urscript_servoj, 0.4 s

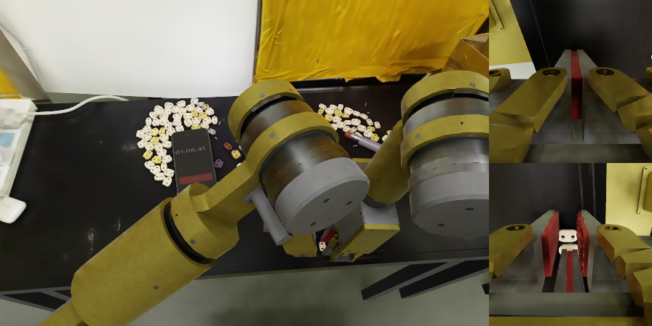R joints -58 114 -157 80 23 -112 -9, 363 -25 20, -1 1 -100, -100 8 1, 14. L joints -113 -109 148 -94 -20 107 -153, 364 13 18, -3 -28 -96, 99 -11 0, 0. Camera 207 141 559, 51 -5 -86, -5 -100 2
servoj([-1.0145, 1.9984, -2.7460, 1.3913, 0.3970, -1.9497, -0.1524]) # right
rq_move(211) # right
servoj([-1.9744, -1.8955, 2.5755, -1.6399, -0.3502, 1.8669, -2.6626]) # left
rq_move(255) # left

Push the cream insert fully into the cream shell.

servoj([-1.0095, 2.0007, -2.7575, 1.3780, 0.4055, -1.9359, -0.1433]) # right
rq_move(216) # right
